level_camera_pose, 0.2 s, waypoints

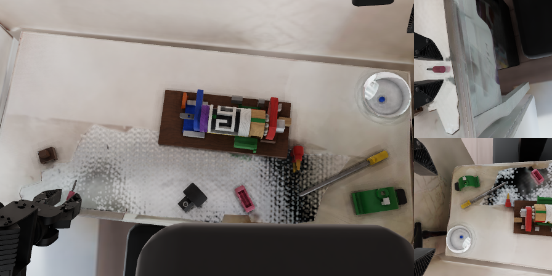R 293 548 221, 11 98 -16, 8 15 99, 100. L -279 829 52, 6 93 36, -97 -2 23, 30. Camera 855, 0 98 21, 100 0 0
R573637305511598484508515599100 L430707263506593536403498523030

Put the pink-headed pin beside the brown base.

L431709264506593536403498523029
